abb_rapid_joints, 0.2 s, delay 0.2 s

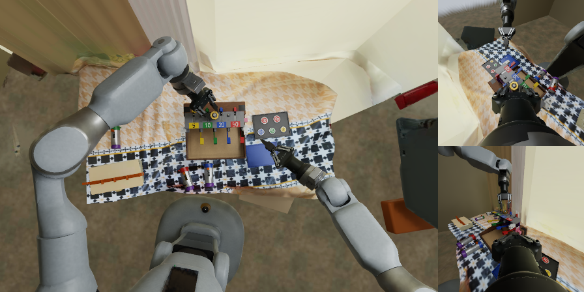R joints 19 21 -94 96 72 20 -25, 506 -176 186, 49 80 -34, 85 -53 0, 0. L joints -31 -73 97 -49 -59 -11 74, 566 15 200, -24 -47 -85, -88 48 -2, 32. Camera 364 -40 1082, 10 2 -99, 18 -98 0
T_ROB_R: MoveAbsJ [19.1,21.1,-94.0,96.1,71.7,19.5,-24.5], vmax, fine, tool0;
T_ROB_R: g_MoveTo 0.0;
T_ROB_L: MoveAbsJ [-30.7,-73.0,96.8,-49.0,-59.1,-11.2,74.2], vmax, fine, tool0;
T_ROB_L: g_MoveTo 32.4;

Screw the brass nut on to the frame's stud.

T_ROB_L: MoveAbsJ [-30.3,-73.4,96.7,-47.8,-59.1,-11.6,74.9], vmax, fine, tool0;
T_ROB_L: g_MoveTo 25.4;
